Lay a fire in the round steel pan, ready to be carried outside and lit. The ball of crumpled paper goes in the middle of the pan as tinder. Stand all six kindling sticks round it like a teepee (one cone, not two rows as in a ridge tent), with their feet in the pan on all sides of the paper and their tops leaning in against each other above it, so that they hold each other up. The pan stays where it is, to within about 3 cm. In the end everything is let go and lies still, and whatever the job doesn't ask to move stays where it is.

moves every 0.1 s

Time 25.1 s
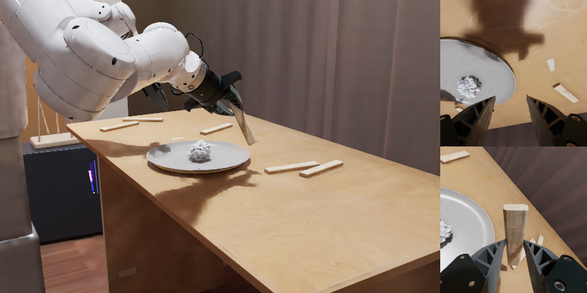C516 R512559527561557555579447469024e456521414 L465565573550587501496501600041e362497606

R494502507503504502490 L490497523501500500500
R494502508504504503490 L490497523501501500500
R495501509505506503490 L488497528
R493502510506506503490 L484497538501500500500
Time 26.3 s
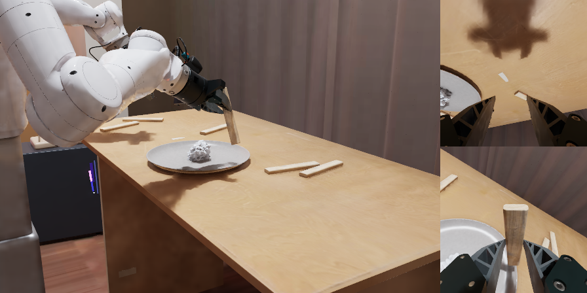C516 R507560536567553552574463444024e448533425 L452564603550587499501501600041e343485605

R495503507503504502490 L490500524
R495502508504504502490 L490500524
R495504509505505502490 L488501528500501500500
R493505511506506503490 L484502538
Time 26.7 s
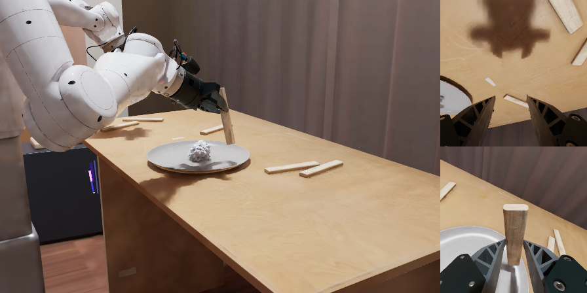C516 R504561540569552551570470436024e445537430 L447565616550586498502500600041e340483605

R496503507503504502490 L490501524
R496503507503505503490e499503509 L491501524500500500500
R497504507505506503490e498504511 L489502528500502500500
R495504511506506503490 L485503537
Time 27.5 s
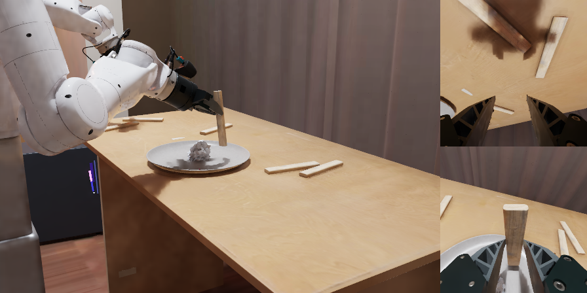C516 R502564546573550547561484423024e439542439 L438567638550587497505500600041e340482604

R496505506503504503490 L492503522
R498507505503504503490 L493505522
R500507505504506502490 L492507523
R498509506504505502490 L490508526
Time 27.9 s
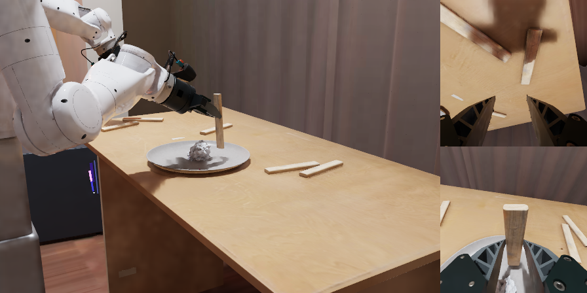C516 R501566549574550545556490418024e436543443 L434569647550586497506500600041e342484605

R498507505503504502490e497502507 L493507520500501500500
R499505503502503501490 L496505513
R500503503502502501490 L497506510
R501503501502503501490 L498507507
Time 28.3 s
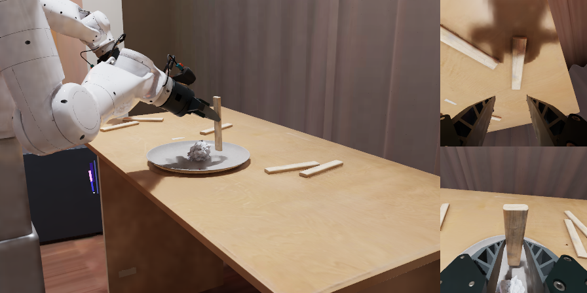C516 R500568550575550544553495415024e435544444 L432571653550586497507500600041e345485606

R501503500502503501490 L498508506
R501503500502502501490 L498507504
R501502500502502501490 L498506504
R501503500501502501490 L499506504500501501500
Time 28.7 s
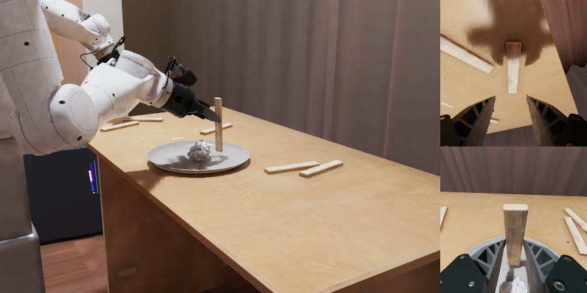C516 R501569550575550543551498414024e434544445 L431573655550587497507500600041e346487606

R500503501501502501490 L499507504
R501503500501502501490 L500505503
L500503501
L500502499
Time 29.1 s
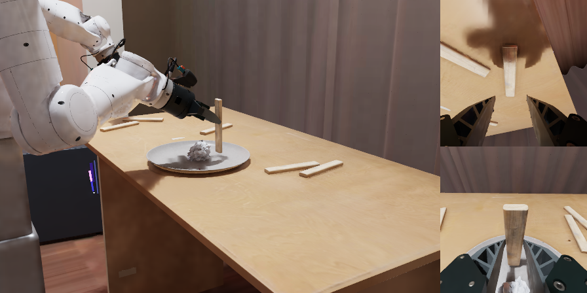C516 R501569550576550542549500413024e433545446 L430575657550587497507500600041e348488606

L500501498
L501501499
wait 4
R500502500 L503511499
R500504500 L506521499
R499505500 L507530498
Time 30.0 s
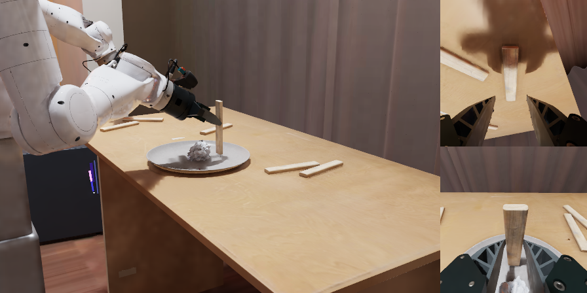C516 R501570550576550542548500413024e433545446 L432579656550587496508500600041e350490606

R499505501 L508531499
R499503501 L504521499
R499502501 L503516500
R499501501 L503516502
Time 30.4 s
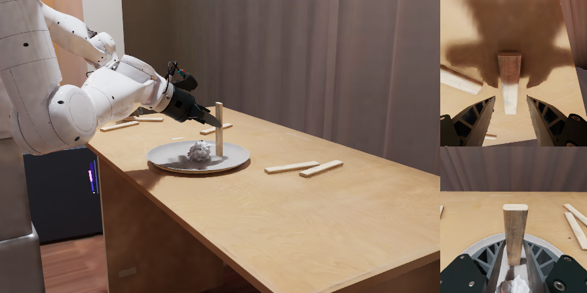C516 R501572550576550542548500412024e433545446 L434589656550587496508500600041e356495606

L503512500
L502507500
R499501501 L502505501
R499501501500500500540 L501504500500500499460
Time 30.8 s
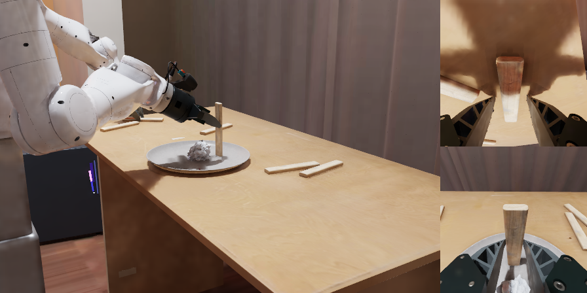C516 R501572550576550542549500413027e433545446 L435592656550587496508500600034e359497606

R500501500500500500540 L500502501500500499460
R500501500500500500534 L499501501500500500473
R500500500500500500514 L500501500500500500477
L500501500500500500477
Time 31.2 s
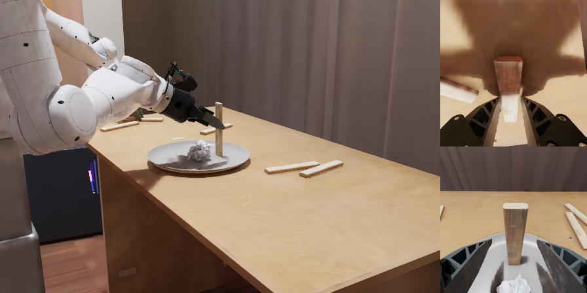C516 R501572550576550542549500413063e433545446 L435592656550586496508500600024e359497606

L500501500500500501477
hold
hold
L499496500
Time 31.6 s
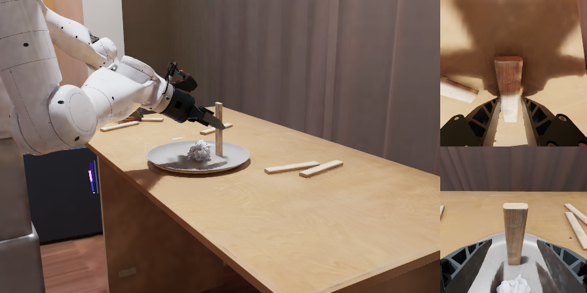C516 R501572550576550542549500413063e433545446 L435592656550587496508500600024e359497606

L499491500
L500488501
L501488502
L501489501
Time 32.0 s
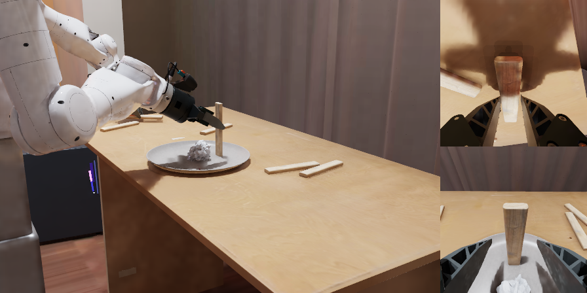C516 R501572550576550542549500413063e433545446 L435589656549587496508500600024e357495606

L501489501
L501489502
L502489501
L502492501
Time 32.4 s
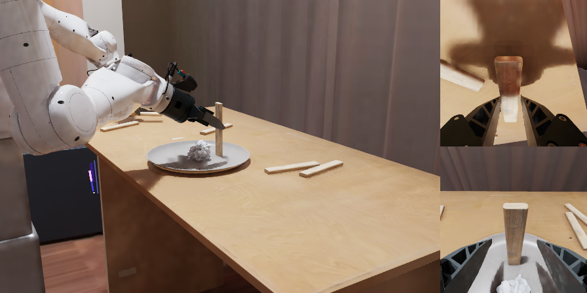C516 R501572550576550542549500413063e433545446 L435587656549587496508500600024e356494606

L502495502
L501497502
L501497502
L501497502
L501497501
L501497501
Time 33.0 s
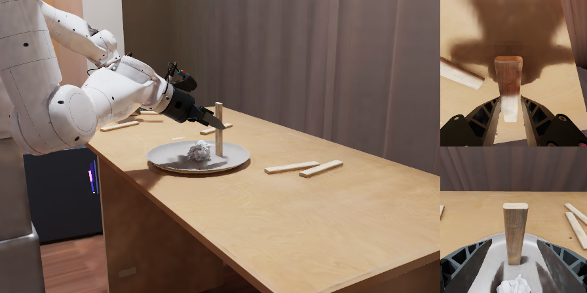C516 R501572550576550542549500413063e433545446 L435586656549587496508500600024e356494606

L501498501
hold
hold
hold
R500500500500494500500 L500494499498495500490
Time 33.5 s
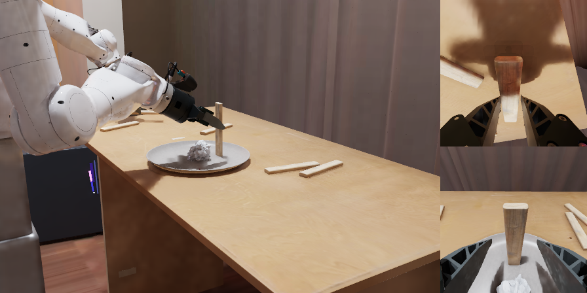C516 R501572551575550543550500414063e433544445 L435585656549587496507501600024e355493606

R500500500500489500500 L501487498496491500490
R503499497499485499500 L505480491494488500490
R503498497499483499500 L508476484493486501490
R505498496499482499500 L511477477492486501490
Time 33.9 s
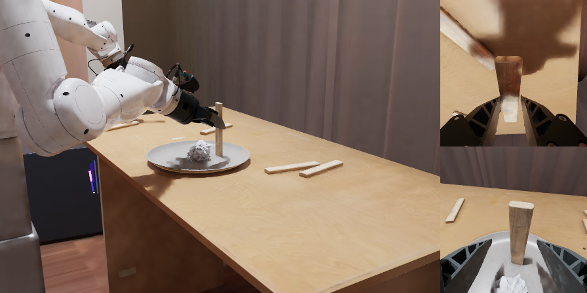C516 R500572551563551559569500427063e440541436 L437578652548587497487510599024e350490606

R504498497499482499500 L512480475492487500490
R505498496499483499500 L513484473492487500490
R505498497499482499500 L512487472491487501490
R506497497499482499500 L512489470491487501490
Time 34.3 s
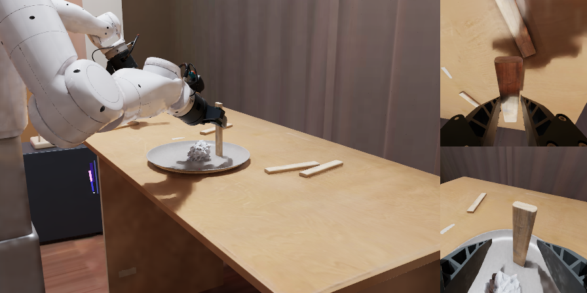C516 R499572551544551574586500449063e449533427 L442571642549587497467522592024e346487606

R507498496499483499500 L512490471491487501490
R507498497499483499500 L512492470490488501490
R507498497499482499500 L513493470490488501490
R507497498500482499500 L512494470490488502490
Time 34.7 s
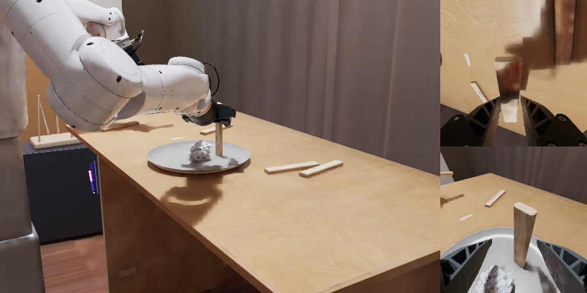C516 R499572551525552582596501471063e456527424 L446568632548588494451532581024e345487606

R508497498500483498500 L514494469490488501490
R507498498499483499500 L515494469489488501490
R507498499499483499500 L514495468489489502490
R508497500500483499500 L514495469489489502490
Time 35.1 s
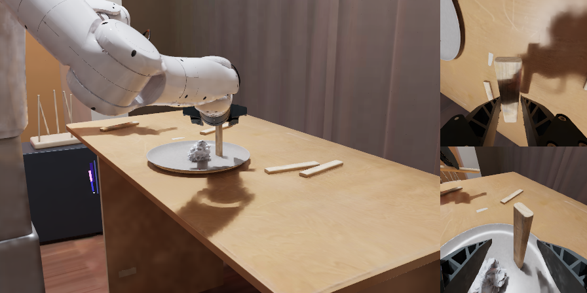C516 R499571550503552585600500497063e463521426 L451566620547588490436542564024e347488606

R506497500500483499500 L515495468489489502490
R506497501500482499500 L515496469489489502490
R506497502500482499500 L515497468488490502490
R506497503500483499500 L514498469488490503490
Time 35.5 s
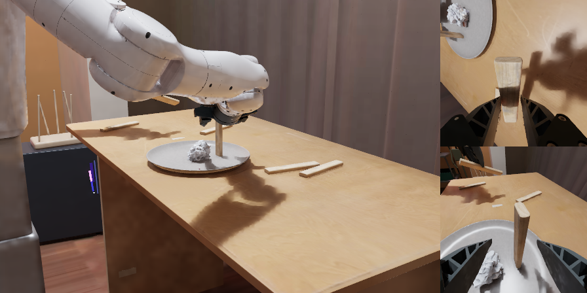C516 R500571550477552582596500527063e470517435 L457564606546587482424549542024e351490606

R505496503500482499500 L514498469488490504490
R504497503500483500473 L515497468488491504490
R505497504500485500473 L515498468488491504490
R504498504500492499483 L515499468487491504490
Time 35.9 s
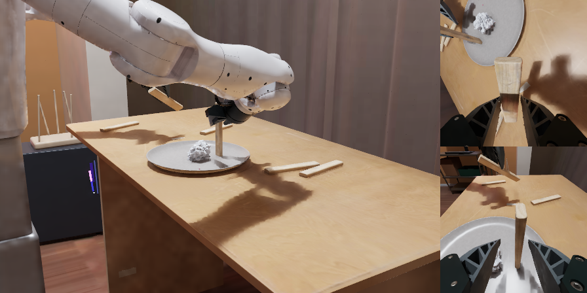C516 R500571550459552575588501548038e474513448 L463564594544586474416550521024e357493606

R503497504 L514500468487491505490
R501499501500500500463 L514501470488490506490
R501500500500500500463 L514501470488491506490
R501500500500500500477 L514501469488491506490
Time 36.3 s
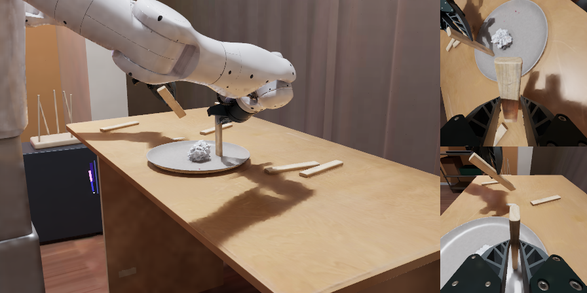C516 R501570550459553574588500548010e474513449 L469564582542584465411545499024e363497606

R500499501500500500491 L514502470488491507490e518517494
R500499501500500500491 L513504469487492507490e519519493
R500499500500500500491 L514505468487491507490
R500496500 L513507470488491508490
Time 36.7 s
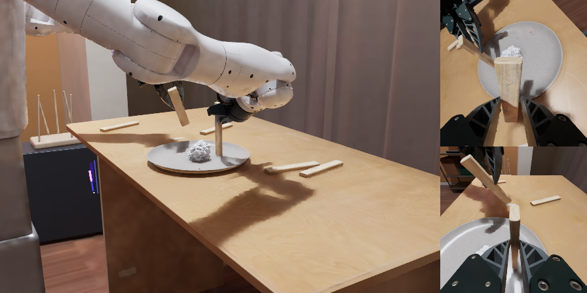C516 R501570550459553574587500549010e474513449 L474565570539581456408533480024e371503603

R500493500 L513506469488492508490
R499494499503500495491 L513508470488491509490
R498497499505500490491 L512509472489492508490
R496500496504500493491 L507506481493495505490
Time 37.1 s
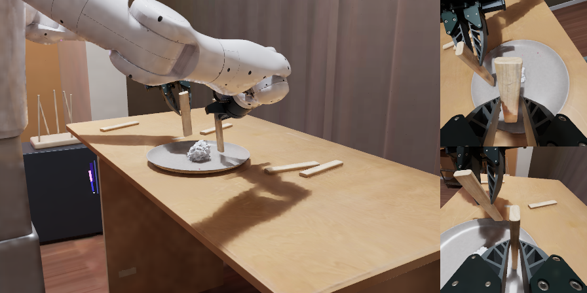C516 R500568551463553576587491548010e474513444 L479567560536578448408519465024e378508600

R495501496504500494491 L506507486494496504490
R496502497504500492491 L506507487494496504490
R495503496504500493491 L505508486494496505490
R496502496504500494491e493507488 L504506488496496504490
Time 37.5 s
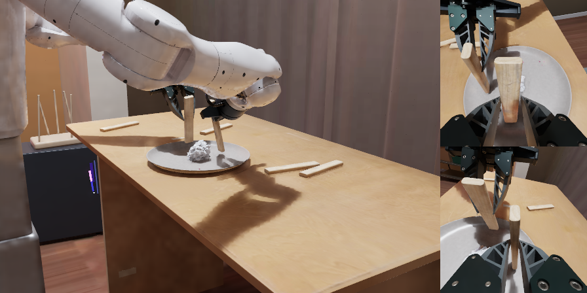C516 R499568550468552579586480548010e473514439 L481570555535576445410511458024e381510598

R497502496503500495491 L504505491497497503490
R497501499503500495491 L503505492496498503490
R498502499503500494491 L502505494495497504490
R498501498504500494491 L501506494495496504490
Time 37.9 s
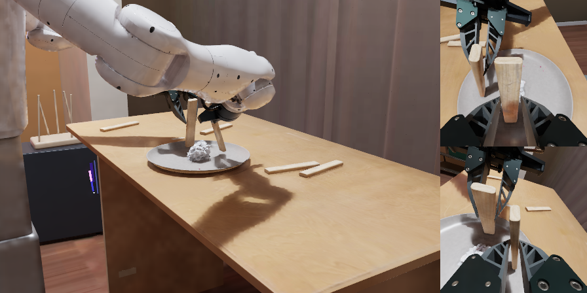C516 R498569550472551581584471547010e471516436 L483571553534575443411506455024e383512596

R498502497504500494491 L502506493496496504490
R499502498502500496491 L501505494497497503490
L501502496
hold
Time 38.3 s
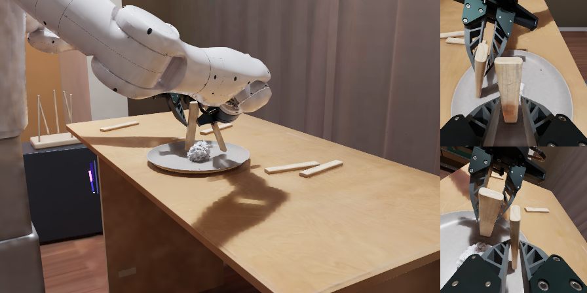C516 R497569549474550583582465546010e470516433 L483573551534574441413501451024e384513595

hold
hold
R498501498 L501502496
R497502496 L501503494
R496503495 L501503493
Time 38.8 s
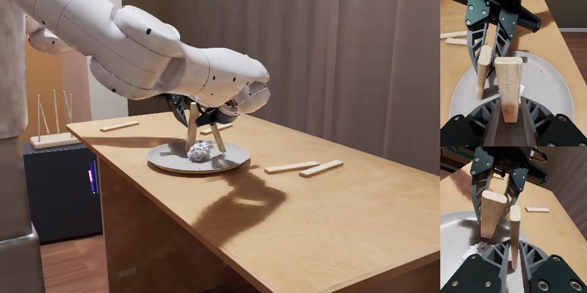C516 R497570548475550583582465546010e470516433 L484573550534573441413501451024e384514594

R497503495 L501504493
R497503496 L501504494
R498503498 L500504496
R499502499 L500504498
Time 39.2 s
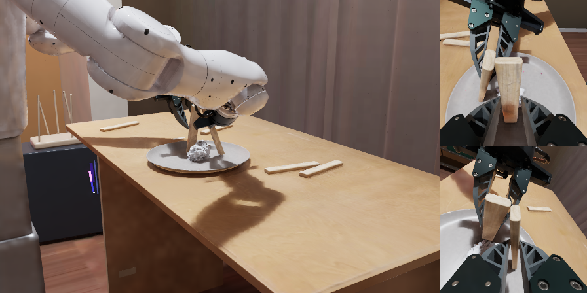C516 R496571547475550583582465546010e469516431 L484574548534573441413500451024e385514594

L500503499
L499502499
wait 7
R500501500500500500514
R500501500500500500512
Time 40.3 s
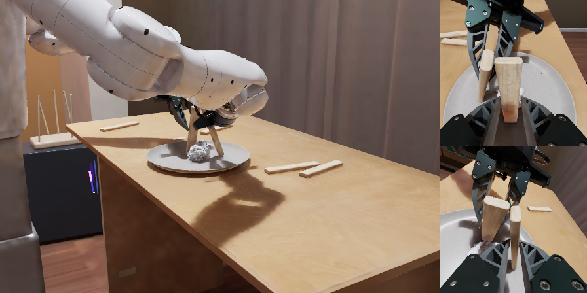C516 R496571547475550583582465546016e469516431 L484575548533573441413500451024e385515594

R500500500500500500509
hold
hold
hold
R501497496
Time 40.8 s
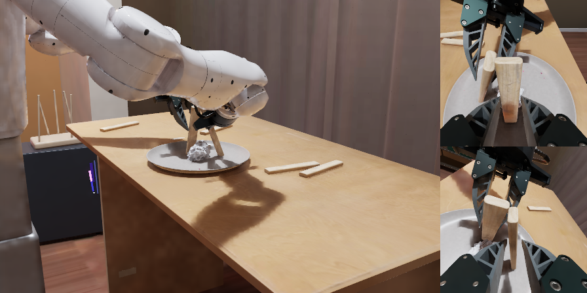C516 R496571547475550583582465546020e469516431 L484575548533573441413500451024e385515594

R502495492
R505491484
R507487479
R508488481
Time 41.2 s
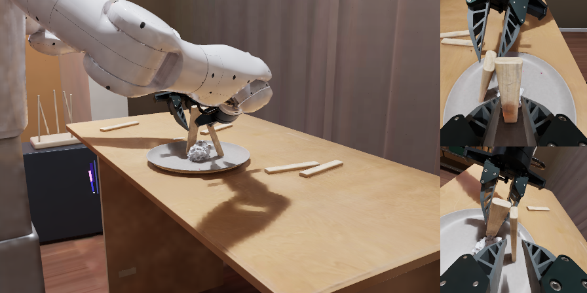C516 R498567541475550583582465546020e469514426 L484575548533573441413500451024e385515594

R506491486
R506492487498497495530
R509492485495494491530
R513490486493492487518
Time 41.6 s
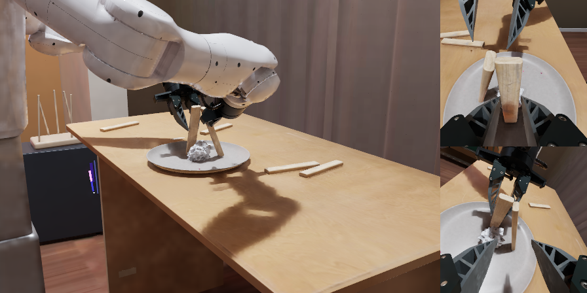C516 R500565536474554580578462550047e470511423 L484575548533573441413500451024e385515594

R515491488492491485500
R515491490492491484500
R516492490492491484500
R517493490492490485500
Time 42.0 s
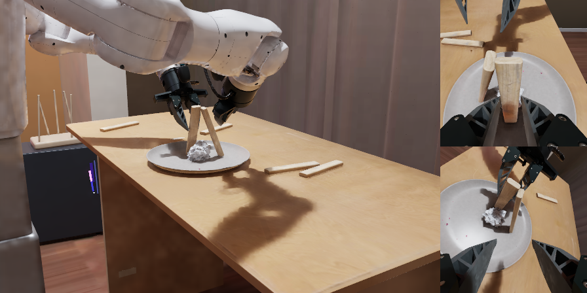C516 R506563530479570568558454567049e473505424 L484575548533573441413500451024e385515594

R518494491492490485500
R519495493492491484500
R518496494492490484500
R517497495492490485500
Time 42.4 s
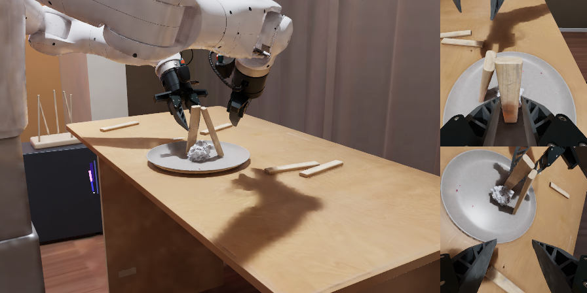C516 R514562526487582556537452579049e476501427 L484575548533573441413500451024e385515594

R518498495492491485500
R518499495491491485500
R518500495491490485500
R518501497492490485500
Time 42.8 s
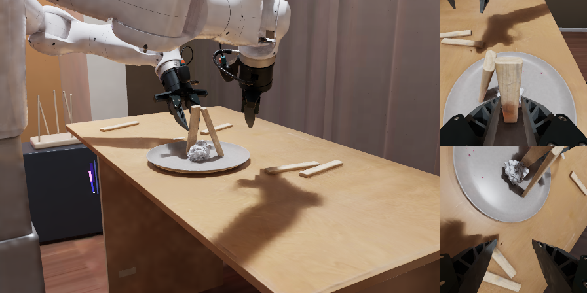C516 R521563523500590544515457589049e478499430 L484575548533573441413500451024e385515594

R518502496492490485500
R517504497492490485500
R517504498492491485500e502502508
R516506498491491486500
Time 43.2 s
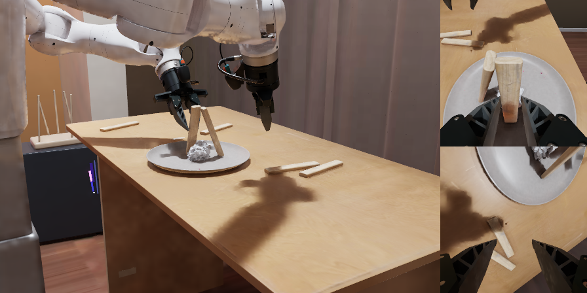C516 R529565521515593533494468594049e479498433 L484575548533573441413500451024e385515594

R514508499492490486500
R514511499492490485500
R512511499492491486500
R505507501495494492500
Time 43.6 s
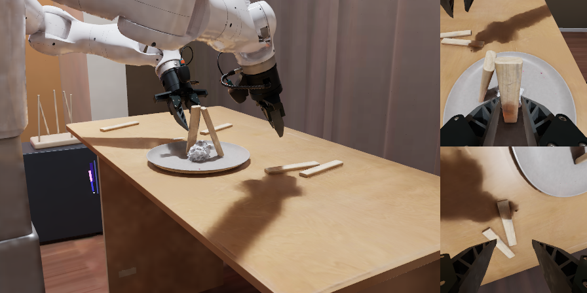C516 R535569520530592525477482596049e479499435 L484575548533573441413500451024e385515594

R503507501496495494500
R505507500496495492500
R502508500496495493500
R501508500496496494500
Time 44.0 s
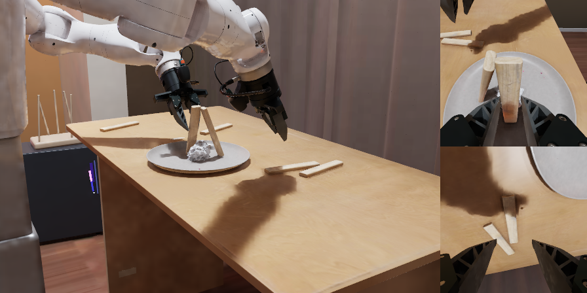C516 R537572520538590522469490595049e479500436 L484575548533573441413500451024e385515594

R500505501498498497500
R499505502498497496500
R501506501496496493500
R499508501495495493500
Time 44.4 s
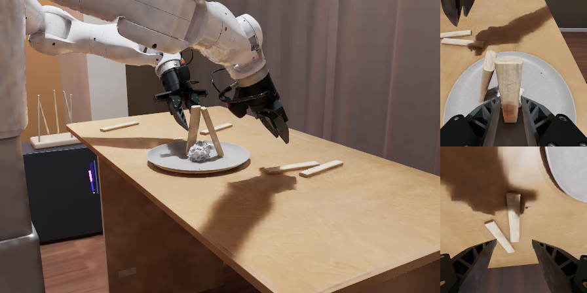C516 R538574520544588519464497593049e479500436 L484575548533573441413500451024e385515594

R498506501497496495500
R499503501
hold
hold
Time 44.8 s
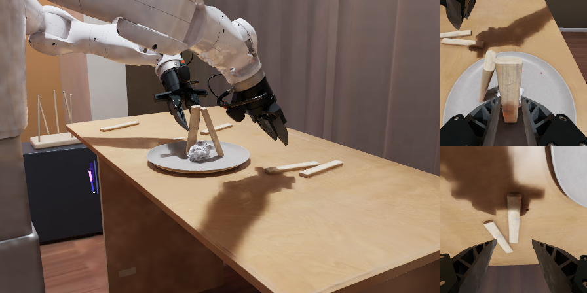C516 R537575520546587519462500592049e479501437 L484575548533573441413500451024e385515594

hold
R503510501
R507519502
R507528503
R507530504
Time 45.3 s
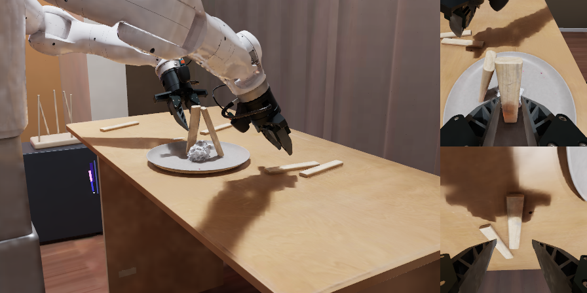C516 R540583521547586519462500592049e478503440 L484575548533573441413500451024e385515594

R503520502
R502516501
R504516503
R502515501
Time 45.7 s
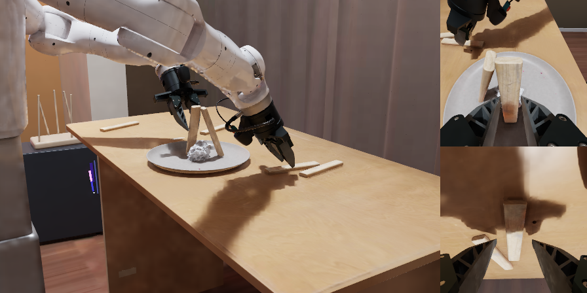C516 R542589522547586519462500592049e478506444 L484575548533573441413500451024e385515594

R500510501
R500504501500501500460
R500501501500501501460
R500500500500500501463
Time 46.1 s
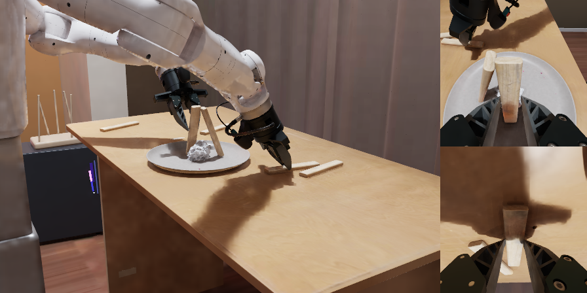C516 R542591522546587519462500593024e477507445 L484575548533573441413500451024e385515594

R500500500500500500477
R500500500500500500477
R500500500500500500477
R500495500
R500491500
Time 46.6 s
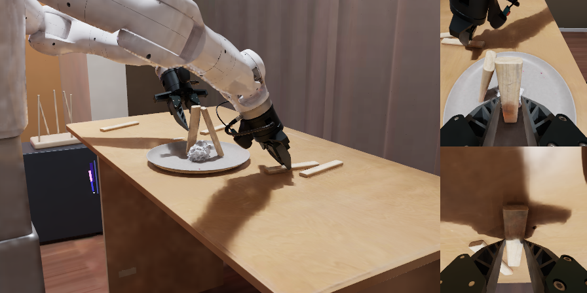C516 R542591522546587519462500593024e478506445 L484575548533573441413500451024e385515594

R501483500
R502477500
R502483501
R502492501
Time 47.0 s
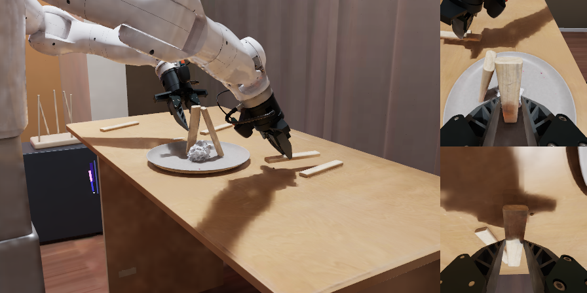C516 R542585522546587519462500593024e478504443 L484575548533573441413500451024e385515594

hold
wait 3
R500494500501504504490
R499489500503508508490
R498479502505511511490
